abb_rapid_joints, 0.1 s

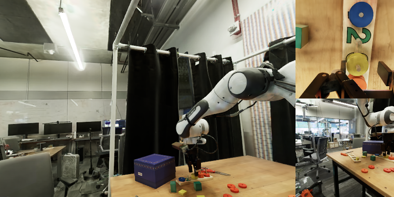R joints -11 32 5 -93 -4 126 93, 685 -90 42, 1 0 -100, 99 -14 1, 53. Camera -44 499 369, 91 -40 14, -40 -92 -5
MoveAbsJ [-11.3,32.4,4.6,-92.7,-4.0,125.5,92.7], vmax, fine, tool0;
g_MoveTo 53.2;

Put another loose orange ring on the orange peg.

MoveAbsJ [-11.8,25.9,4.9,-96.4,-3.4,122.0,92.1], vmax, fine, tool0;
g_MoveTo 52.6;
